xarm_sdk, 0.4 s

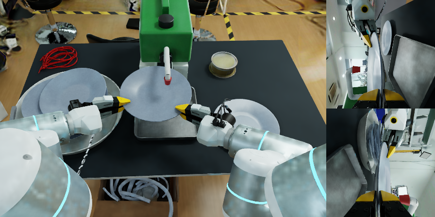R 620 -34 146, 54 81 -23, 14 19 97, 4. L 651 138 144, 44 -87 -22, -10 20 -98, 3. Camera 57 38 845, 63 -2 -78, -2 -100 1
right.set_servo_cartesian([619.9, -34.0, 145.6, 103.6, -0.9, 145.8])
right.set_gripper_position(22)
left.set_servo_cartesian([650.9, 138.2, 144.4, -102.6, 0.1, -153.3])
left.set_gripper_position(21)

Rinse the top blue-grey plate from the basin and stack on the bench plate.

right.set_servo_cartesian([621.2, -51.9, 140.0, 104.0, -0.9, 145.4])
right.set_gripper_position(0)
left.set_servo_cartesian([649.2, 121.3, 141.4, -102.3, -0.2, -153.6])
left.set_gripper_position(0)
